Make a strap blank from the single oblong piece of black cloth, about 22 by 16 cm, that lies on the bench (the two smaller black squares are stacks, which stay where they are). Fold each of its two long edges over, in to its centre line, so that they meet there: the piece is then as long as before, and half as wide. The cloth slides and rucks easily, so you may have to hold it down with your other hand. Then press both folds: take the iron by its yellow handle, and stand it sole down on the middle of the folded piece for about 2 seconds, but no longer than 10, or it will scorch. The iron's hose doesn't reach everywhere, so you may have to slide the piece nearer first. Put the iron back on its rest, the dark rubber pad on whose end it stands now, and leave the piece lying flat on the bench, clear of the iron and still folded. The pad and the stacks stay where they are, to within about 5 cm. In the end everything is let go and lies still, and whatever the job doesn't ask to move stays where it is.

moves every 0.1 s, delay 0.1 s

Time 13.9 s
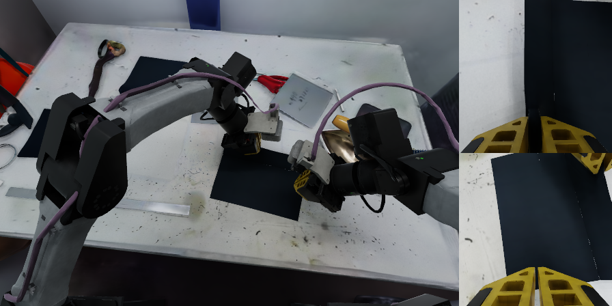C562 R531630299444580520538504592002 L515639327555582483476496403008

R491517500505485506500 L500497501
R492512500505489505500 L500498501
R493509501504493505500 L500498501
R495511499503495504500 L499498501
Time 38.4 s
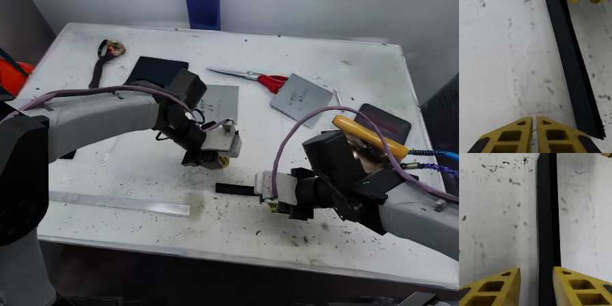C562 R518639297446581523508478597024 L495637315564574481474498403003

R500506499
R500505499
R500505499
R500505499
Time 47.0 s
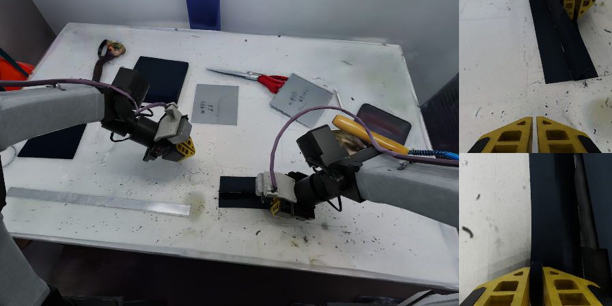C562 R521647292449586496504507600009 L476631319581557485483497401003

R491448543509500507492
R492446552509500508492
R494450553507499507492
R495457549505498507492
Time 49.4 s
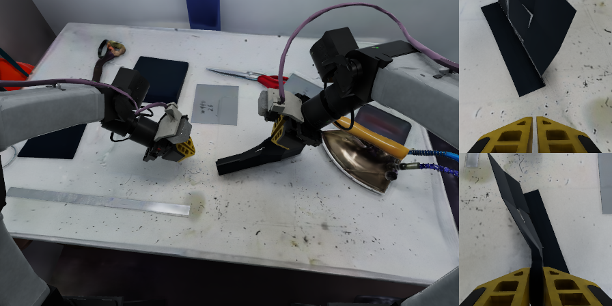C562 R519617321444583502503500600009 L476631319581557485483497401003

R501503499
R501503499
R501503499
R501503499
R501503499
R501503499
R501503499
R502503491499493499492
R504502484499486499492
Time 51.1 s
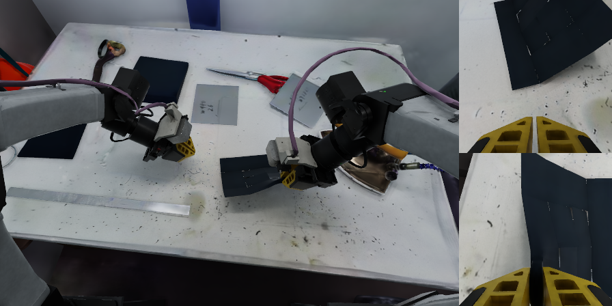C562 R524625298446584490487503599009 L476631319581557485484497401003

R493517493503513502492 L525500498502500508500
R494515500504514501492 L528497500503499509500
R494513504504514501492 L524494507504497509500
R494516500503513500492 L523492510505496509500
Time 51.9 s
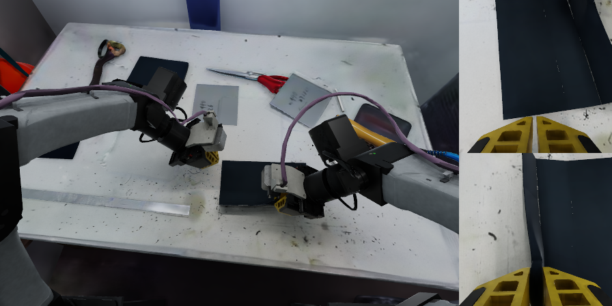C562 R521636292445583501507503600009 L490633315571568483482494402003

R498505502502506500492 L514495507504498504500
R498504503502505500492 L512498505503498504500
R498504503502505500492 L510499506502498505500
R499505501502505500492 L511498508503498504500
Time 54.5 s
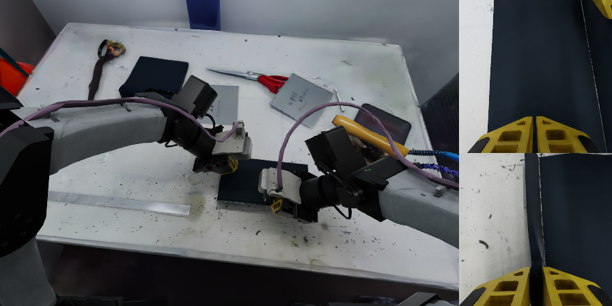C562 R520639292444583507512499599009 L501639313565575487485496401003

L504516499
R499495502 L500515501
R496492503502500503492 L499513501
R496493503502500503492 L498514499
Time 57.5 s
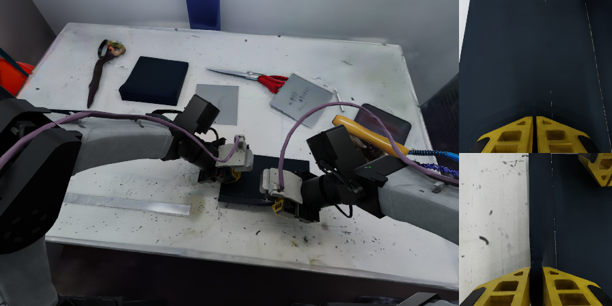C562 R521640292444583506511500599009 L503647312568573490486499401003

L498503498
L498503499
L498503499
L498503499
L498503499
L498503498
L499503498
L499503498
L499503499
L498503499
R501495501 L498503499
R501491503 L498503499
R501489508 L499503499
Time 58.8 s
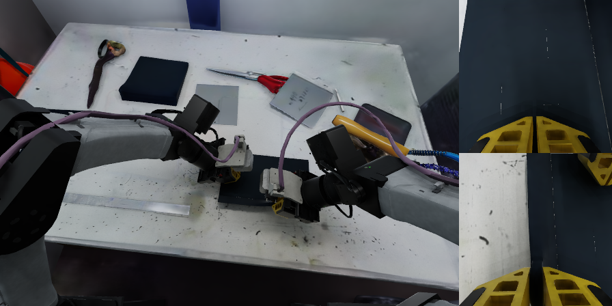C562 R521640292445583506511500599009 L502647312567573490486499401003

R501486515 L499503498
R502489520 L499503498
R502496520 L498503499
R502505517 L498503499
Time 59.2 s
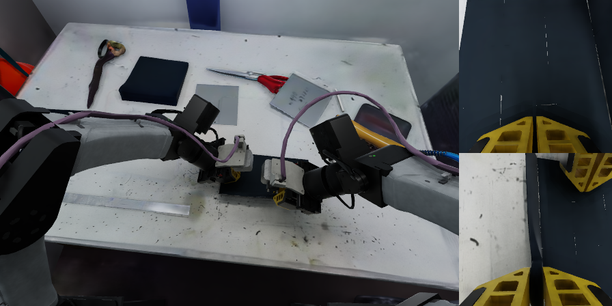C562 R521636296444583508511498599009 L502647312567573490486499401003

R501509516497499500492 L498503499
R501511514 L500499500
R501512514 L502494501
R500512510 L500489501
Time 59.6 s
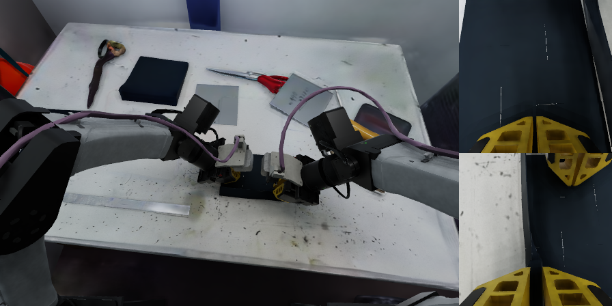C562 R522640301445583506511500599009 L502647312567573490487498401003

R500514506 L498484502
R500511503 L500483502
R500508501 L501480504501501497500
R501506499 L503478506503501495500
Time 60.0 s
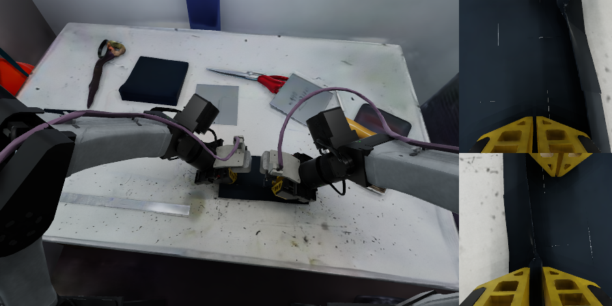C562 R522642303444583507511499599009 L500647311563577488488494401003

R501505498 L504475508503502494500
R501505498 L504474510504502493500
R501505498 L505471511505502492500
R502505499 L506469513505502491500
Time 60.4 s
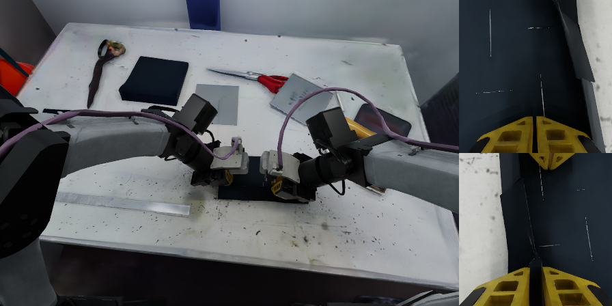C562 R521643303444582507510499599009 L497647309560579486488491401003

R503504499 L507469515506501490500
R503503499 L509470516507501489500
R503503498 L511471517507501489500
R503502498 L514472517507502489500
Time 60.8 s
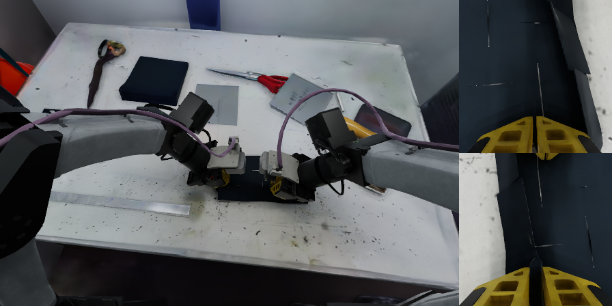C562 R521643303443582506510500600009 L495646308559580485489490401003

R502502499 L515472516508502488500
R502501499 L517472516508502488500
L520470517509503486500
R499498502 L520471516508503486500
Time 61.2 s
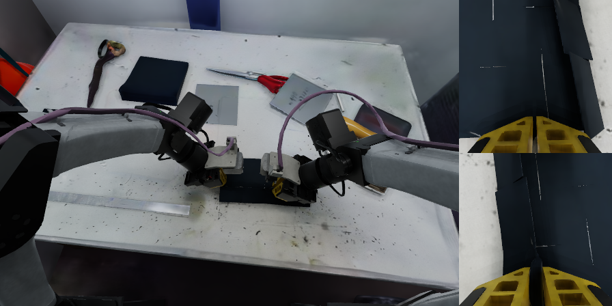C562 R522644302445583504511502599009 L494647308557581485490489401003

R498498502 L519472514507503487500
R498498502 L517477511506502489500
R497498502 L511485506504501492500
R497498502 L506494502501501496500
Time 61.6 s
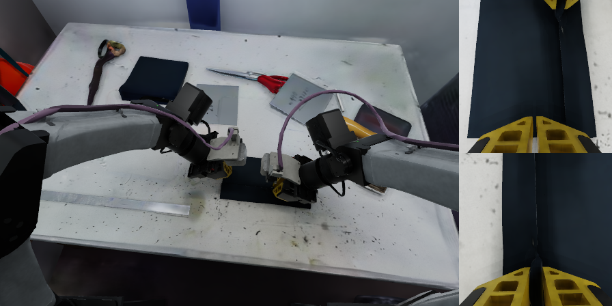C562 R522644303445584505511502599009 L498640312564576489487496401003

R498498502 L502500500
R498498502 L500503498
R498498501 L499504499
R498498500 L499504499
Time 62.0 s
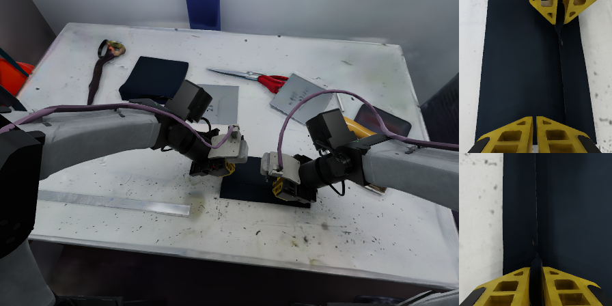C562 R522644303445583505511501599009 L499639313567574489486498401003

R499498500 L499504499
L499504499
L499504499
L499504499
L499504499
L499504499
L499503499
R499499500500500500519 L499504499
R499499500500500500519 L499503499
R500499500500500500516 L499503500
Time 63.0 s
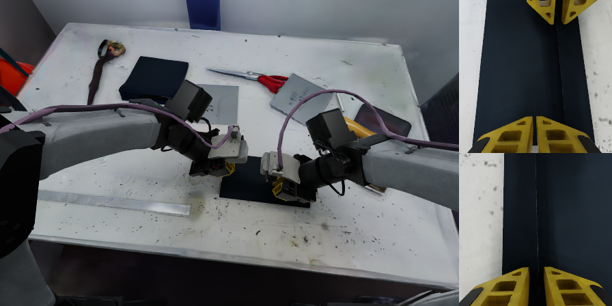C562 R522644303445583505511501599018 L499639312566574489486497401003

L499503500
L499502500
hold
hold
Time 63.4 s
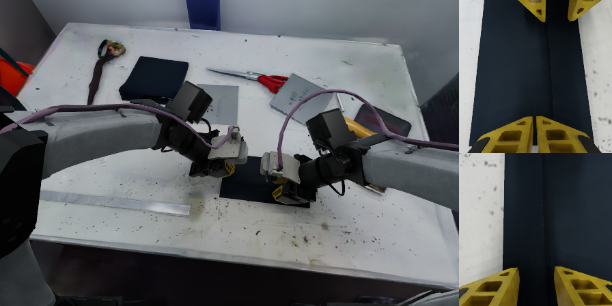C562 R522644303445583505511501599026 L499639312566574488486497401003

hold
R500494500
R500488500
R500478501 L512496508501500502535
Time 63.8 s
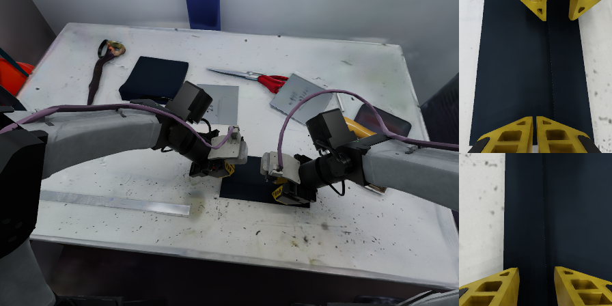C562 R522644303445583505511501599026 L499639312566574488486497401003

R499470502 L524492516501500504535
R499477502 L521493516501500504519
R508485497500500502480 L521495510499500505500
R516493492499500504480 L515499505497499507500
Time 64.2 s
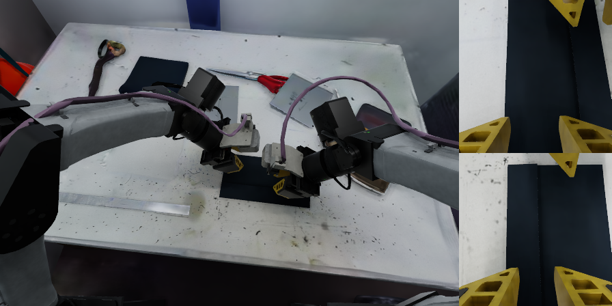C562 R522636304444583507511499599021 L505636319565576491486500401037

R520495491499499505490 L517498508498499507500
R514497491499498504500 L511500503498499506500
R509498490499497504500 L508501501497499505500
R508499490500497504500 L506502501497499505500
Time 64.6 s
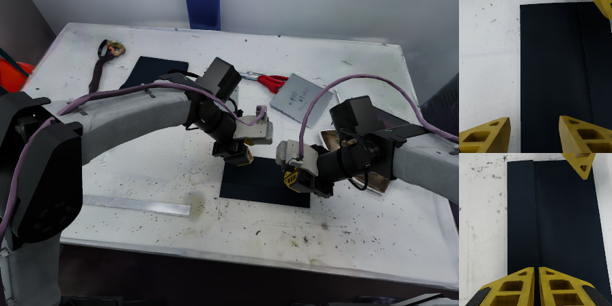C562 R527634304441580508514500599003 L510634322561578491486500401037

R508499490500497504500 L508501503498499504500
R508499492500498503500 L508501501498499504500
R507499493500497503500 L507501500498499504500
R506500492499497502500 L507501501498499503500
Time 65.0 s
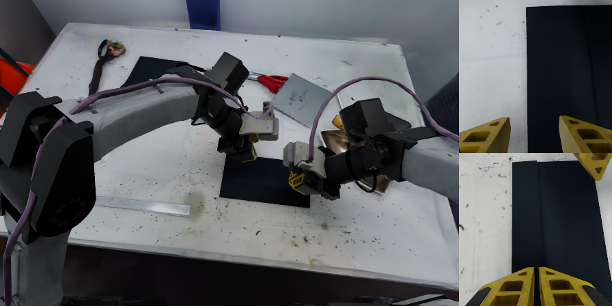C562 R529633302438578508513500599003 L513634324559580491486499401037

R507500492499498502500 L507501501498499503500
R506500492500498502500 L507502501498499503500
R504501492 L505502499498500503500
R502501493 L503503497
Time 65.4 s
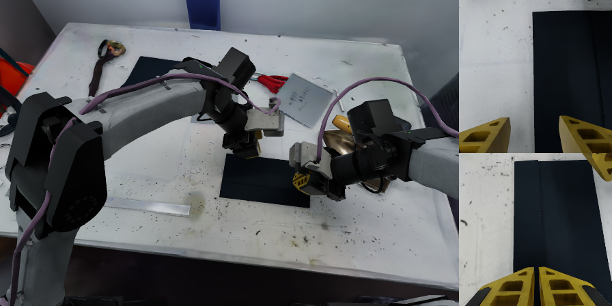C562 R532632302436576508512500599003 L515633326558581491487499401037

R501502494 L500503496
R501502495 L500503496
R501503495 L501503497
R501503495 L502502498
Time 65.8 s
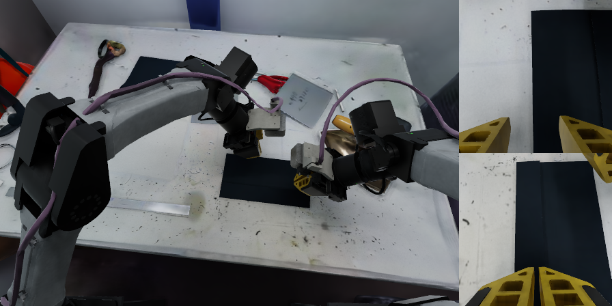C562 R532632301435576508512499599003 L515633325556582490487497401037

R500502496 L502502498
R500501497 L501501499
hold
hold
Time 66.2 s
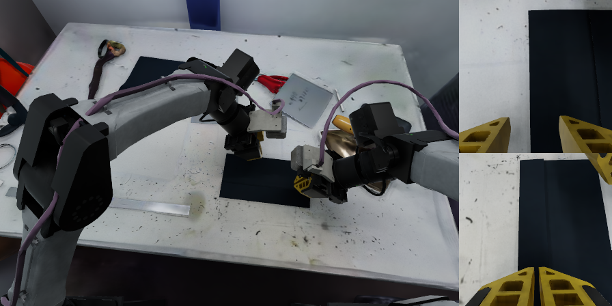C562 R532632300435576507511500599003 L516634325556582490487497401037

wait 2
R501504501 L500514501
R501507502 L501525501501501499500
R501509503 L501534500
R500509504 L500532499
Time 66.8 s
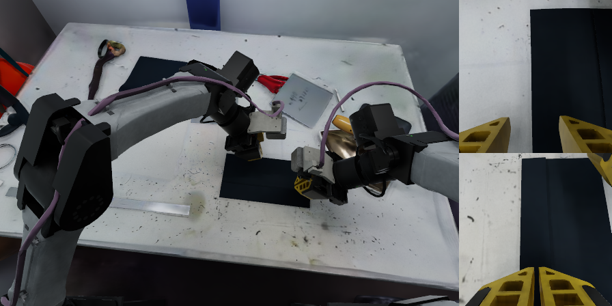C562 R532633300435576507511500599003 L516637325556582490487497401037

R501513506 L501526500
R501517506499501500500 L502519501
R501515506 L502512501
R501515506 L501512499
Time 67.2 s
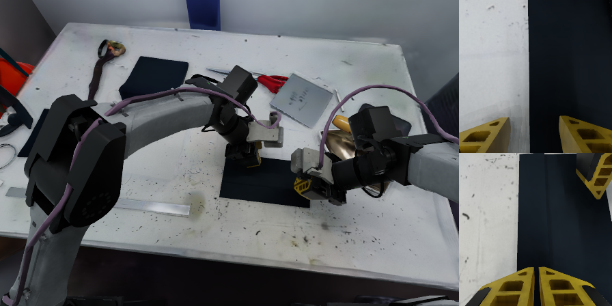C562 R532635300435576507511500599003 L516644325556582490487497401037

R501513507 L500513498
R501515506 L499514498
R501515506 L499514497
R501514506 L498512497
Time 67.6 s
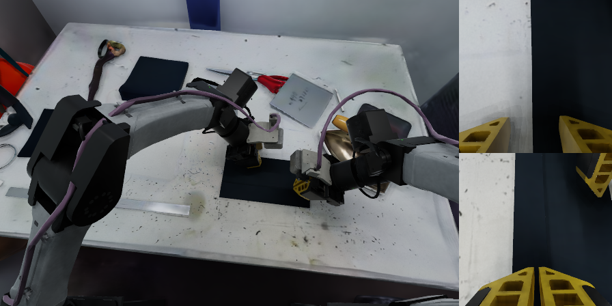C562 R533638301435576507511501599003 L516646326557582491487498401037

R501514506501501500500 L498511497
R501513505 L499510497
R500510504 L499509497
R500508505 L498508496
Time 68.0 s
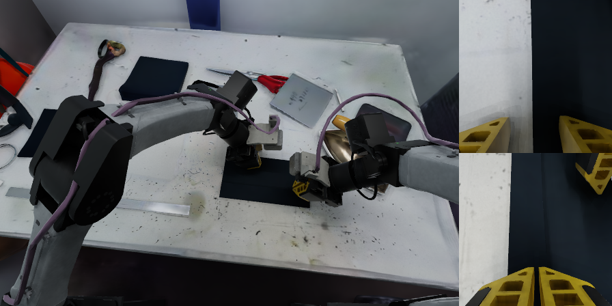C562 R533641301435576507512500599003 L516647326557582491487498401037

R500506504 L498508496
R500506503 L498508496
R500507502 L498508496
R500507502 L498507496
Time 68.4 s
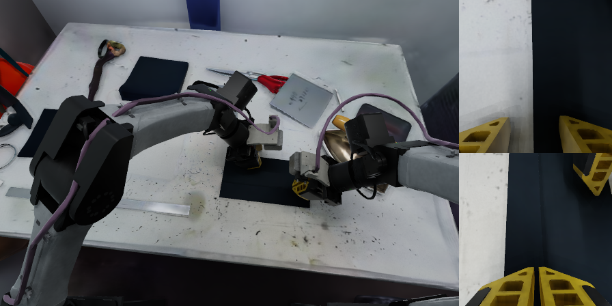C562 R533641302435576508512499599003 L517648326557582491487499401037

R501505502 L497507496
R501503501 L496507496
L496507496498501502500
L496507496498501503500
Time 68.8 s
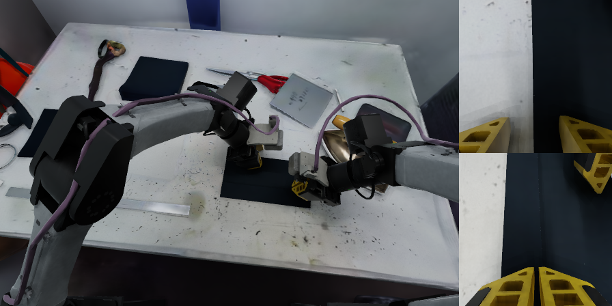C562 R533643302435576508512500599003 L517648326558581491486499401037

L496507496498501503500
L496507496499501503500
L497506497
L497506497
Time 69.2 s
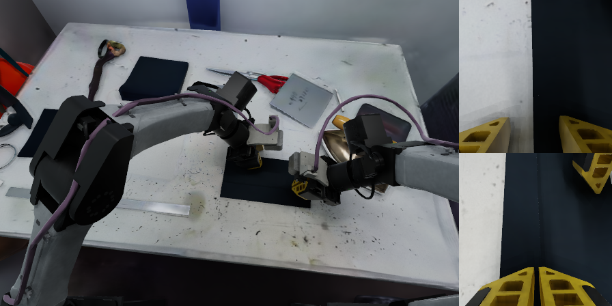C562 R533643303435576508512500599003 L517648326559581491486499401037

L496506498
L496506498498500503500
L497506498498500503500
L497506498498499502500
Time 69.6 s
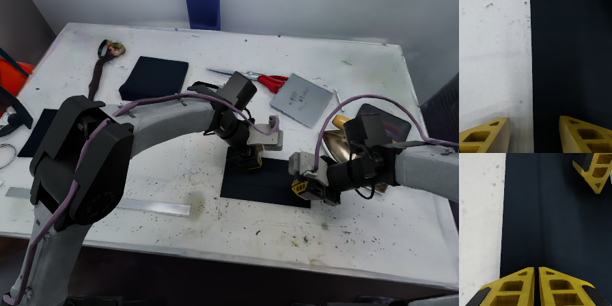C562 R533643303435576508512500599003 L517648326558581491485499401037

L497505498
L497505497
L497505497
L497505497
L497505497499499502463
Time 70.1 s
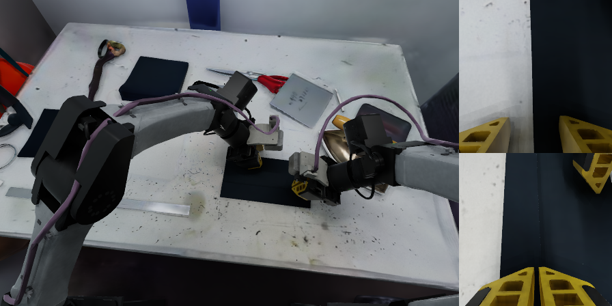C562 R533643303435576508512500599003 L517648326558581490485499401037

L497505497499500502463
L497505503501499502483
L497505503501498502492
L497505503501498502492
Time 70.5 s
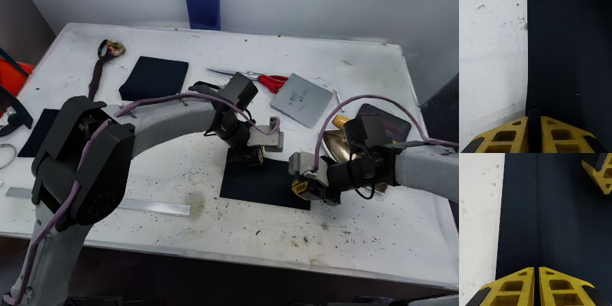C562 R533643303435576508512500599003 L517648324558581488484497401008

L497505503501498502492
L497497503
L498489503
L497483503
L497477503
L497472502
L498466501
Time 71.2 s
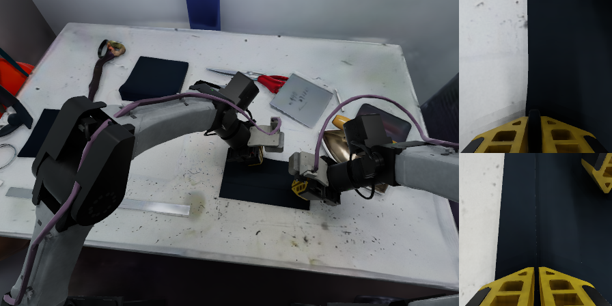C562 R533643303435576508512500599003 L517647324556582488484497401008

L500467501
L502467502501499497492
L504468503502499496492
L504468503502500495492
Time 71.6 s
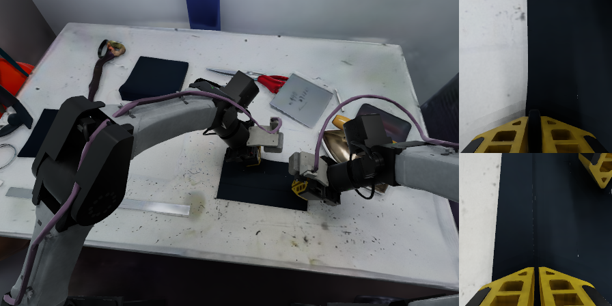C562 R533643303435576508512500599003 L515647323553584487485495401008

L505468504502500495492
L505468504502500495492
L506469505503499494492
L509470506504500493492
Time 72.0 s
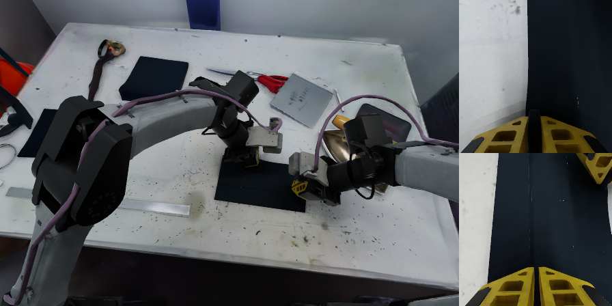C562 R533643302435576508512500599003 L514647322551585486486492401008

L511472508505500492492
L511479507504500492492
L509488505502500494492
L507495503501500496492
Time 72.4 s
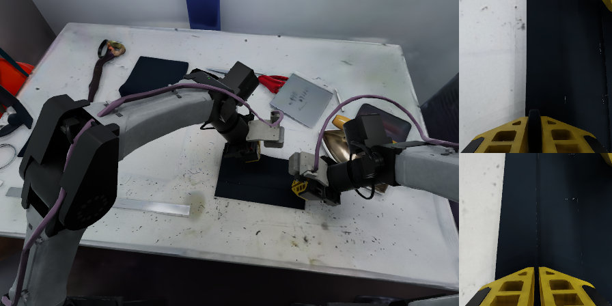C562 R533643302435576508512500599003 L515640323553584489486496401008

L505499502
L503500501
L502501501
L501502500
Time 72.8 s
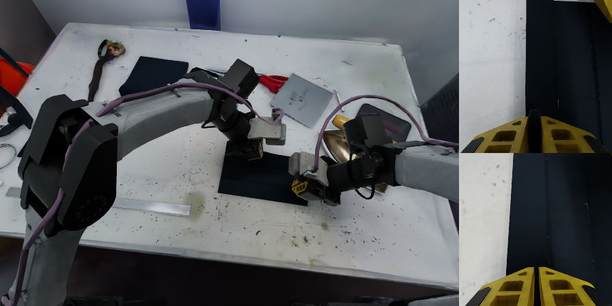C562 R533643302435576508512500599003 L516639324556582490486497401008

L500502500
L499503499
L499503500
L499503499
L499503499
L499503499
L499503499
R499505497 L499503499
R499510494 L499503499
R499513495 L499503500
